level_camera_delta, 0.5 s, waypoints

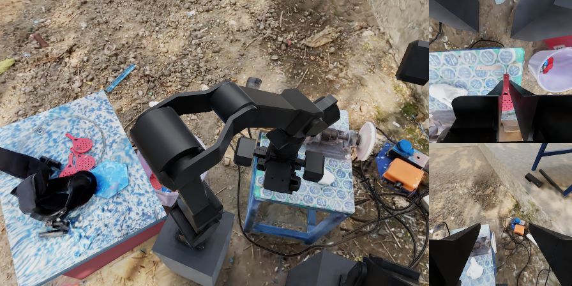R 402 361 358, 29 65 70, 93 -2 -36, 86. L 137 616 294, 0 100 5, -97 -1 24, 8. Camera 639, 0 86 52, 100 0 0

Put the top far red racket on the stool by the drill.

R500500500500500500500 L499500499500500501518
